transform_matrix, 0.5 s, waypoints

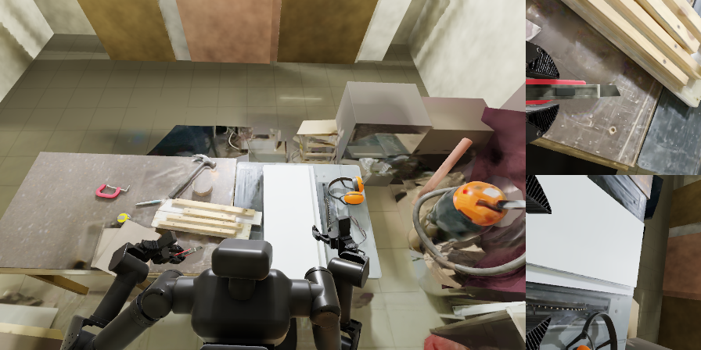R 372 -336 188, 78 21 -59, 26 -97 0, 105. L 247 318 71, 21 -45 -87, -90 -44 1, 29. Camera -148 -43 1357, 55 -1 -83, 2 -100 2
right matrix: 0.571 0.257 0.780 0.372 0.150 -0.966 0.209 -0.336 0.807 -0.003 -0.590 0.188; gripper: 0.105
left matrix: 0.380 -0.900 0.212 0.247 -0.779 -0.435 -0.452 0.318 0.499 0.006 -0.867 0.071; gripper: 0.029

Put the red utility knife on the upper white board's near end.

left matrix: 0.376 -0.901 0.217 0.249 -0.780 -0.434 -0.451 0.302 0.501 0.001 -0.866 0.084; gripper: 0.000
